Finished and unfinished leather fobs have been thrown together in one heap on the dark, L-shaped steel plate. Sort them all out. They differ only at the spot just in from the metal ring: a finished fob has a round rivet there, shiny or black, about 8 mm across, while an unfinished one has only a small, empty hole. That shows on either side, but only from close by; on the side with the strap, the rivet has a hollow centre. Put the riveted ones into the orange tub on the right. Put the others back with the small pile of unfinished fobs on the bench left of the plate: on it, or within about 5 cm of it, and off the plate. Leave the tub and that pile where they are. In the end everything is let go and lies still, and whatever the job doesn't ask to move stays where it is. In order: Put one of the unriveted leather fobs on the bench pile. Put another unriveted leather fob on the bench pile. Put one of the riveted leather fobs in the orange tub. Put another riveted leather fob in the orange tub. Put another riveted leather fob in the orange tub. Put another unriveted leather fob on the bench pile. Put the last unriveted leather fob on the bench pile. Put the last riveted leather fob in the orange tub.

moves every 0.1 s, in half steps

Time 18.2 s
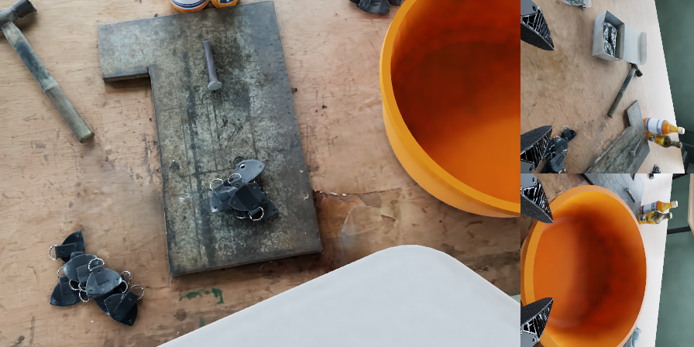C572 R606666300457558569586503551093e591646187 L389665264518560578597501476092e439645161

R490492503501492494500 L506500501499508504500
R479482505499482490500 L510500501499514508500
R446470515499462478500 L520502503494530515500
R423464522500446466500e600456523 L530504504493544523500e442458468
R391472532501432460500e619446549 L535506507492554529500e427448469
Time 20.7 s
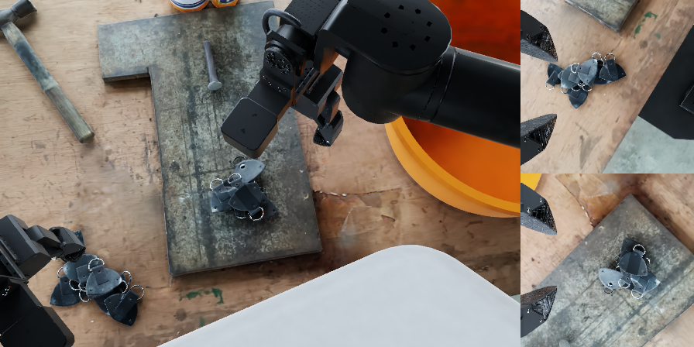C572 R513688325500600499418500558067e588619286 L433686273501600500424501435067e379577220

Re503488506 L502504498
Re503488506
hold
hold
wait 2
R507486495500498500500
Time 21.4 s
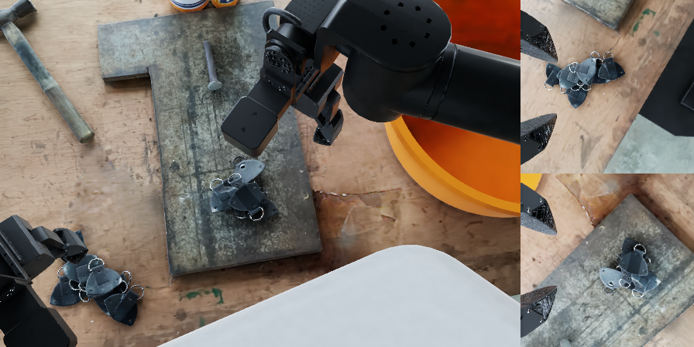C572 R513688325500600499418500557067e590617287 L433687273500600500424500436066e380576223

R515470492500496500500
R534434484502492500500 L515502508
R549406480502488500500e563440498 L528504514
R574392485502484502500e582424488 L561508528500508500493
R596394494504482501500 L588512535500512500493
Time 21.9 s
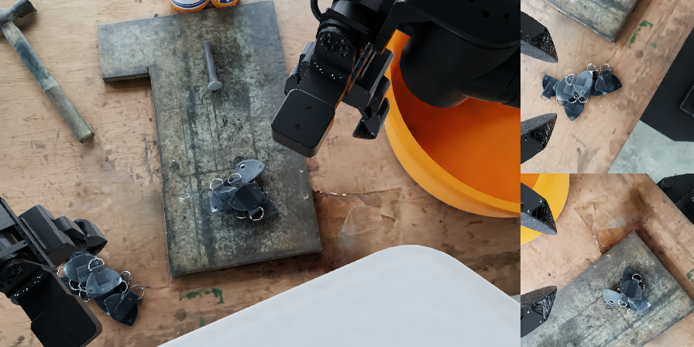C572 R526669320500600499413501549067e603607284 L441688277500600500423500436063e384574234

R619424513502488500500 L611514548500514502489
R630450527502492500500 L624516552500514500492
R632478537 L632516559502516498489
R622490540502498500500 L632516557500514500492
R587498529 L632516557500514500489
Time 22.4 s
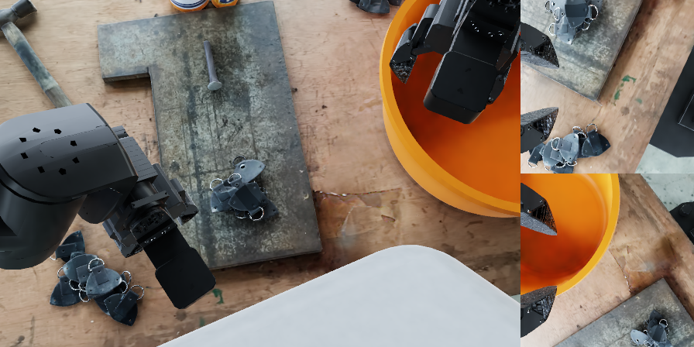C572 R556661327500600500409500542067e620597273 L470692290499600500417499445049e405576263

R558500520 L634516557502514498492
R523500509e509480495 L620516552500512498490
R507498505e504480501 L611514546500510498493
R502498502 L578510534500508500494
L554506519
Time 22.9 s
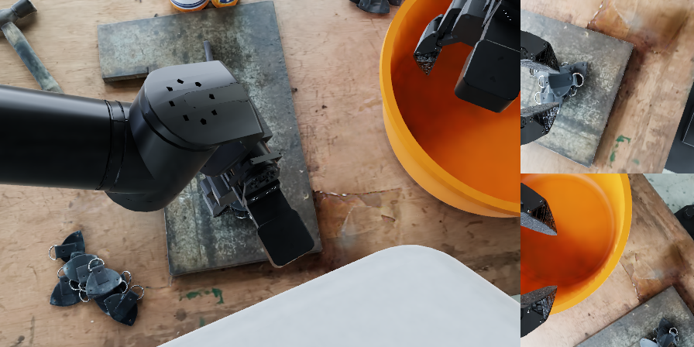C572 R561661329500600500410500543067e623594271 L495694301499600501412500452037e426582276

L525504507e513522506
L512502502e500518500
L504502499
hold
hold
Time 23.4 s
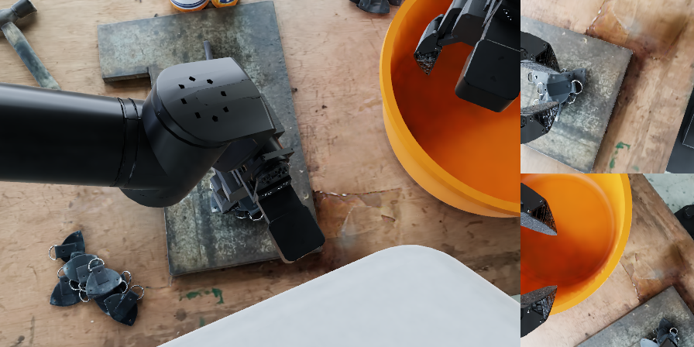C572 R561661329500600500410500543067e623594271 L497695302499600500412499453036e427585276

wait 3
L505508493503500492500
L508514485506500487500
L507524475508500483500
L508532473510500481500
L503534476504500488500
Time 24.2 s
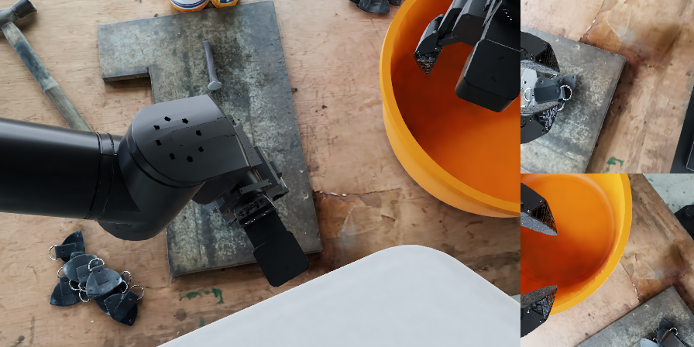C572 R561661329500600500410500543067e623594271 L499699299512599508413514453036e422588274

L500530482
L502524496
L504524499
L502514498500500502489
L500504498500500500489
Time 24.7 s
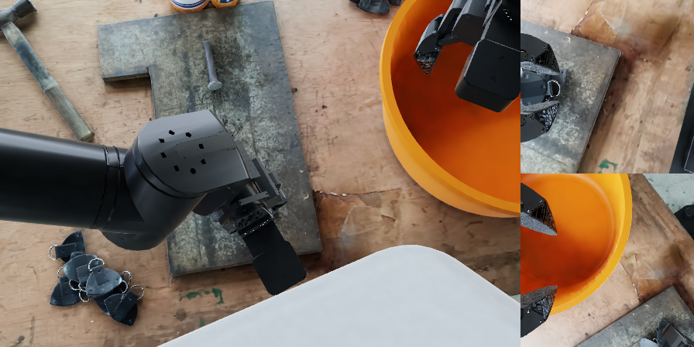C572 R561661329500600500410500543067e623594271 L500704298513599507413515453031e422592274

L500500500500500500466e494510497
L500500500500500500471
L502500496500500500480
L502500500500500500480
L502500498500502500480
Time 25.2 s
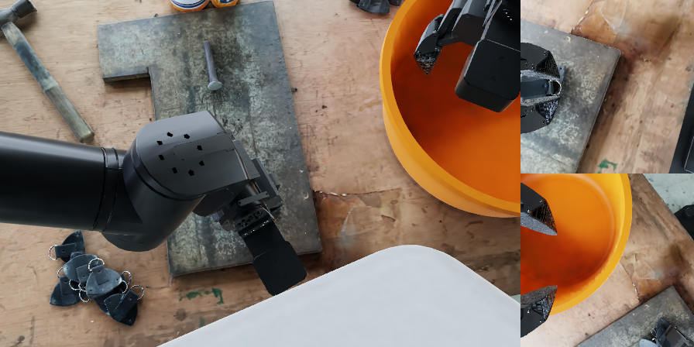C572 R561661329500600500410500543067e623594271 L500704298513599507413514453020e421593273

L500500500
hold
L500482500
L500466500
L489448509500498500490
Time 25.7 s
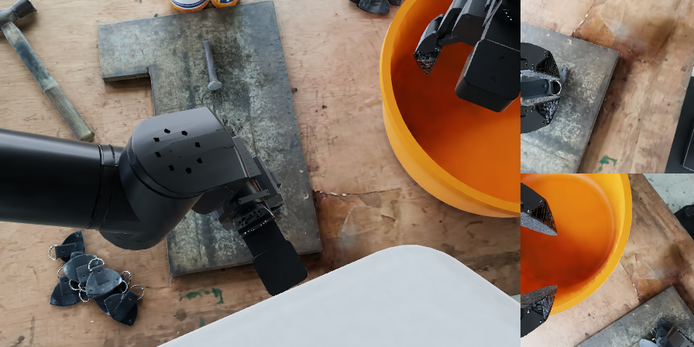C572 R561661329500600500410500543067e623594271 L499700298512599506413514453020e420590273

L476440515500494502490
L437456534497486508490
L405476548493480511490
L385488560492476513490
L388490558494476513490
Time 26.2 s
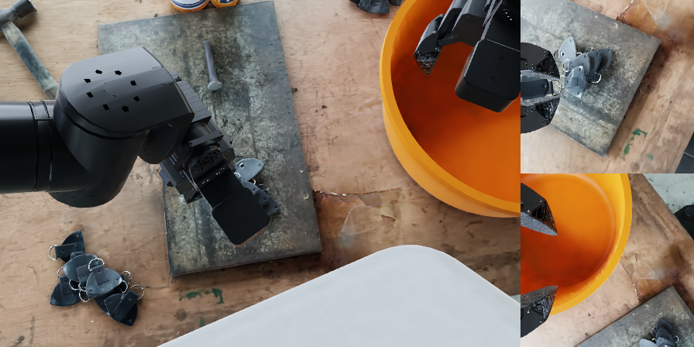C572 R561661329500600500410500543067e623594271 L480693307503600502419504441020e413584269

L420492540495482509490
L446494527497488506490
L476498513
L489500505
hold
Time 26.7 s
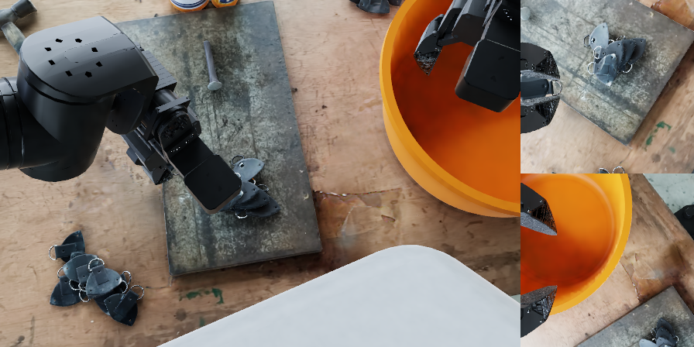C572 R561661329500600500410500543067e623594271 L471692312500600501424500435020e409583267

hold
L490500483
L482500469
L462500435
L447500409
L434502383
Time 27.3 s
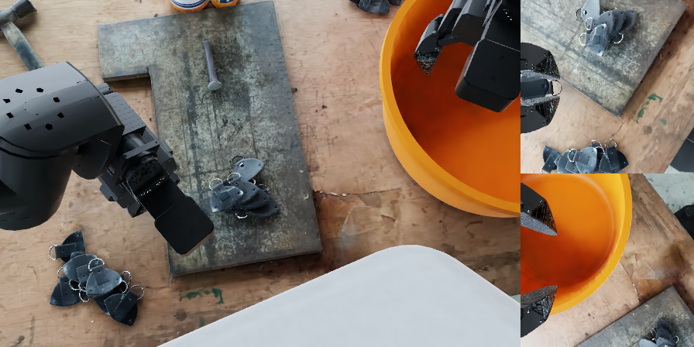C572 R561661329500600500410500543067e623594271 L462692298499600501424500435020e400581259

L429500374
L428506370
L430514370
L447540409
L467564445
